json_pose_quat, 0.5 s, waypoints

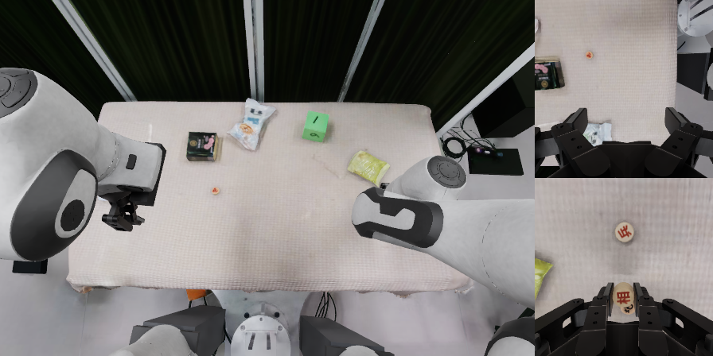R 415 -298 53, 1 1 -100, -100 -6 -1, 22. L 330 253 317, 1 0 -100, -100 0 -1, 85. Camera 192 1 853, 35 3 -94, 9 -100 0
{"right": {"position": [0.415, -0.298, 0.053], "rotation": [0.007, -0.726, 0.687, 0.000], "gripper": 0.022}, "left": {"position": [0.330, 0.253, 0.317], "rotation": [0.005, -0.707, 0.707, -0.003], "gripper": 0.085}}

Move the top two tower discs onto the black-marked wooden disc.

{"right": {"position": [0.407, -0.262, 0.053], "rotation": [-0.003, -0.723, 0.691, 0.002], "gripper": 0.012}}
